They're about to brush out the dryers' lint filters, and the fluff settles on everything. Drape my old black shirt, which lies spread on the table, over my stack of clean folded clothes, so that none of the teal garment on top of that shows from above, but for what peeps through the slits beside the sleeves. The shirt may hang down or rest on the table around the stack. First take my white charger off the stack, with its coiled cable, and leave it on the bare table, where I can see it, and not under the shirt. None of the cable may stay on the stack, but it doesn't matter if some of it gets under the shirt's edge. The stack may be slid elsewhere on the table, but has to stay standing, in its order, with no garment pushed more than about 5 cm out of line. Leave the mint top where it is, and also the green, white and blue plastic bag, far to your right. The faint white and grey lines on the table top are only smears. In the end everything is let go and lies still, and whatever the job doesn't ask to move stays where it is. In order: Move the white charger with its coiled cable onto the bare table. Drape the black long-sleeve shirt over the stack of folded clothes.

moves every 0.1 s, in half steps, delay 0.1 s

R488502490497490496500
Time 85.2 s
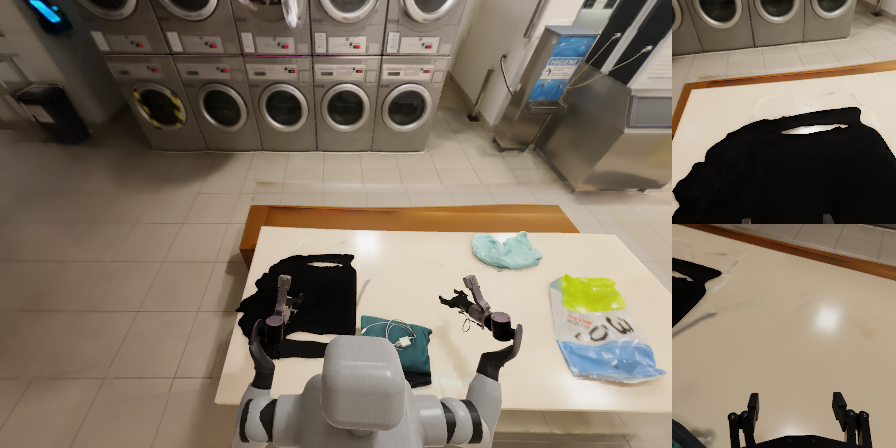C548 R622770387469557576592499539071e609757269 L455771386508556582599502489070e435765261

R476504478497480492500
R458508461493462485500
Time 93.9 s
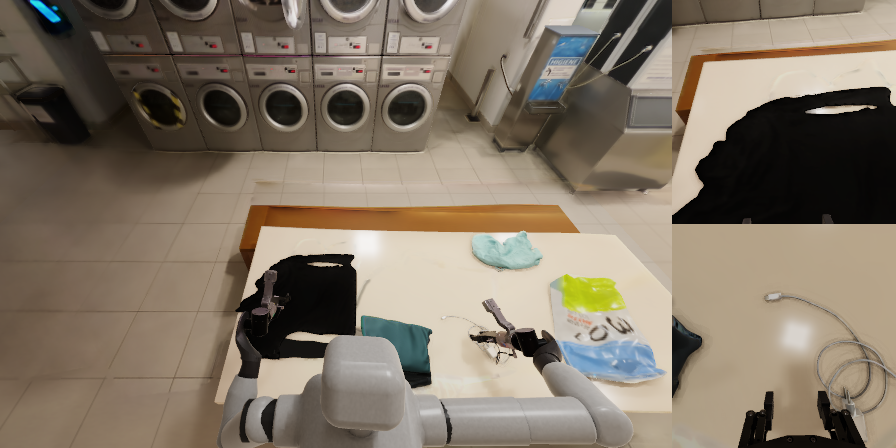C548 R645791356482589543596507526044e642682268 L436781390506567574600500492067e424760267

R373452575505510507500 L436528516488494502500e451470523
R367462573503508508500 L438526515488496500500e447464522
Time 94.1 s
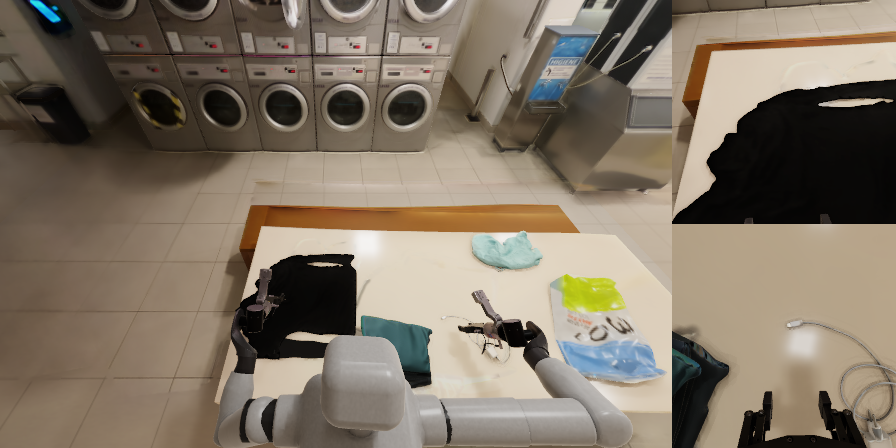C548 R633787363483588544597508521045e643685268 L431784392505570571600499494065e420758269

R363466573505508507500 L431528514486496502500
R362474571505508505500 L437528513488496500500
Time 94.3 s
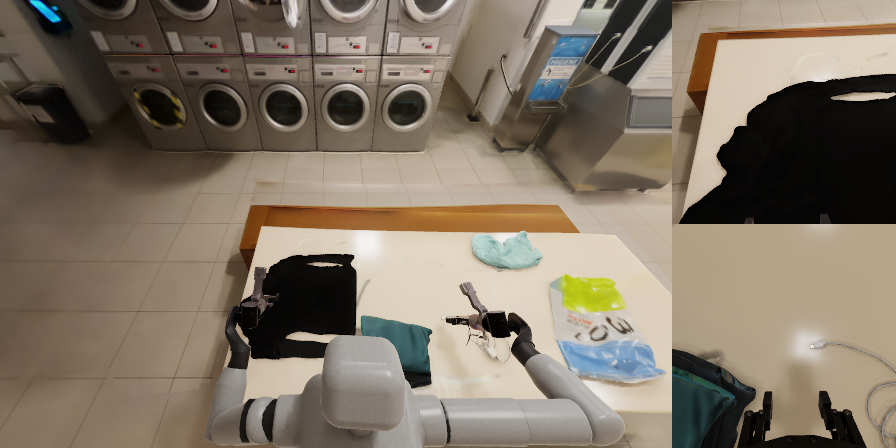C548 R621784370483587546598510517045e643692270 L424787393503574568600500495065e416755272

R358478570505506503500 L437528513488496502500
R354486569505506503500 L438528515488496502495e460462527
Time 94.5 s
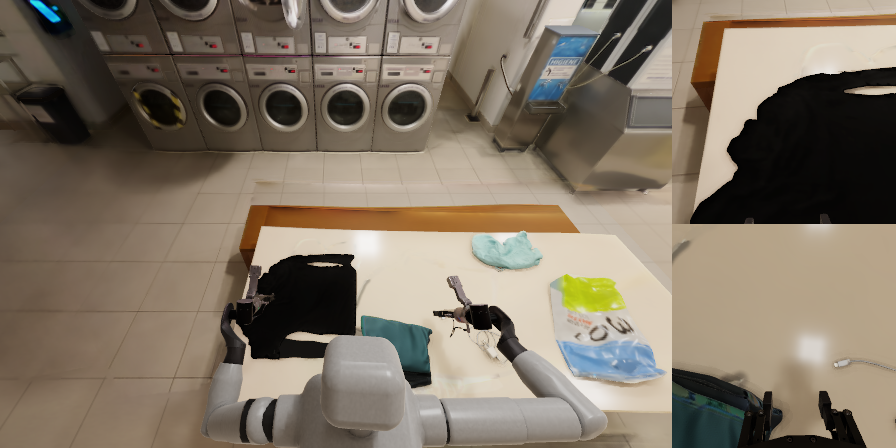C548 R608783376485587547599509513045e642704274 L418790394502577564600500497065e413752274

R352492567505508503500e446658573 L438526515488496500495e459458530
R351502563504508501500e427646582 L431528514488496502495
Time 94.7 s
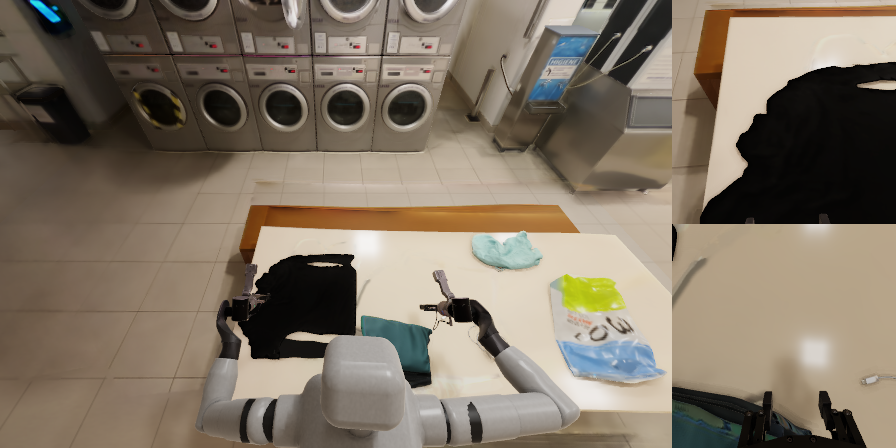C548 R595783383488587548599508510045e638719281 L412793395502579561600499498061e409748277

R350510559504506501500 L438528515488496502500
R355518554502506500500 L439532513488496502500
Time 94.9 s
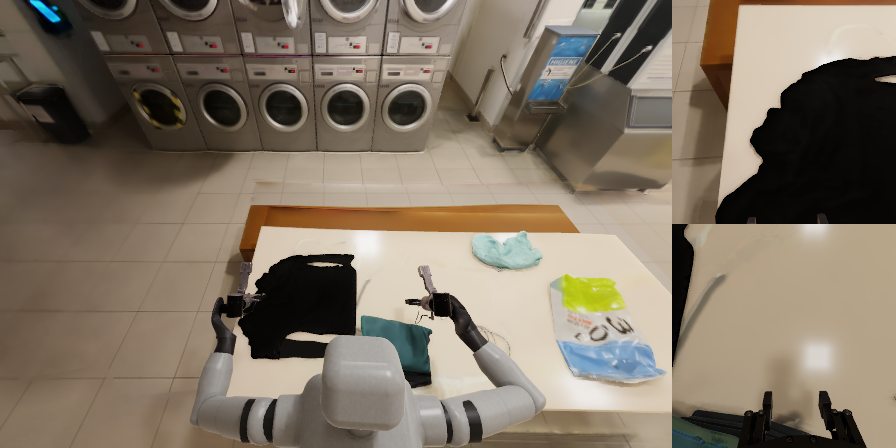C548 R581785388490587549599508507045e630731289 L406796397501582557600500499059e407745280

R355524554502506498500 L442532515490496500500e478464536
R355528550501506496500 L441538513490496502500e482464536
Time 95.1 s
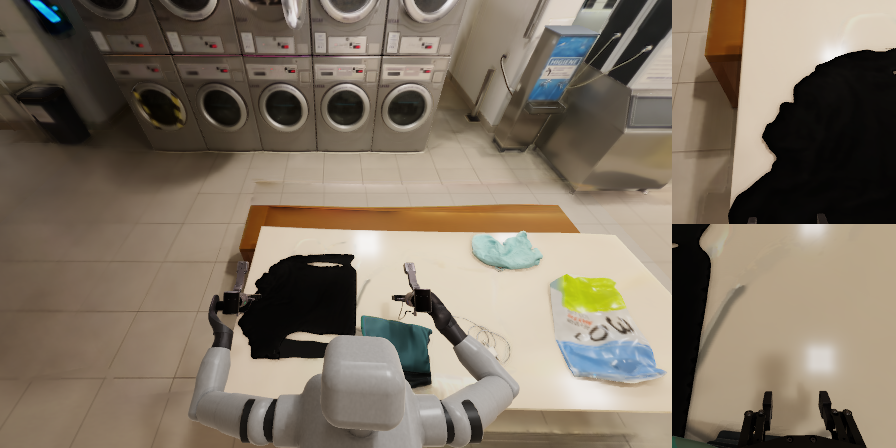C548 R568788394493586550600507503045e619739298 L401800398501584554600499500059e405742284

R359530550501506494500 L443542510491498504500
R361532549501508494500 L455546510494498501500
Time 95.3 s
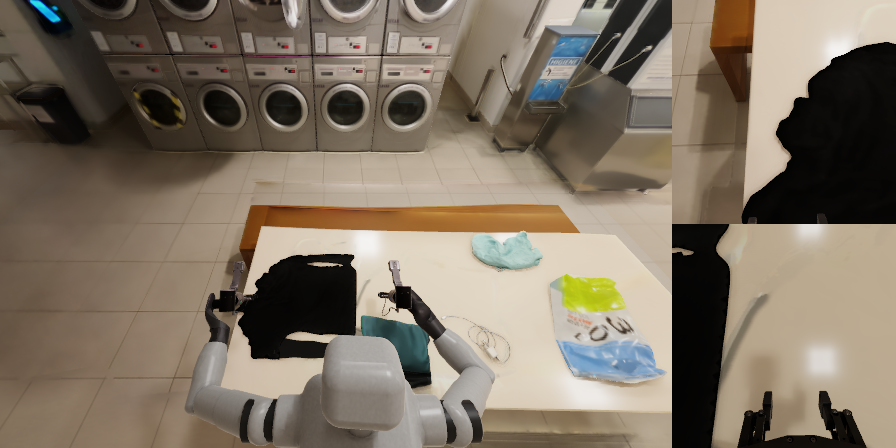C548 R554791399496586550600504500045e607744306 L395804399500586552600500501059e404740287

R360534547499508494500 L463548509
R379554540499506496500 L476548504
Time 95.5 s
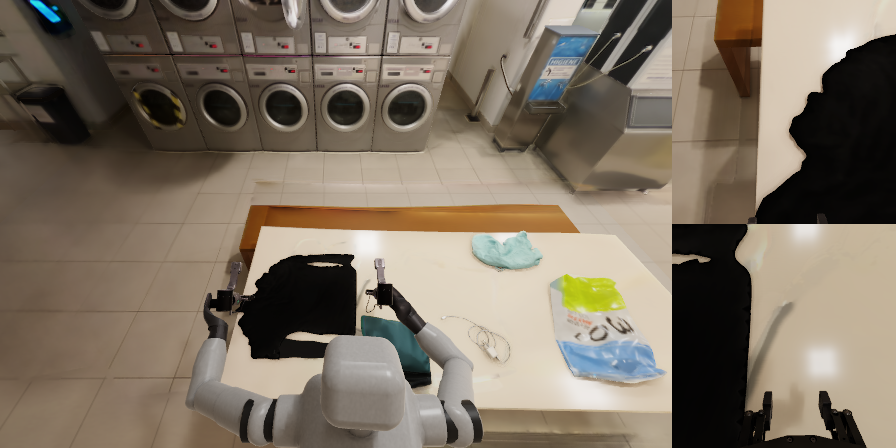C548 R540795404500587550600502497045e595746313 L391809400499586551600500502059e404739290

R396574533499504496500 L484546503
R440592517 L488536502
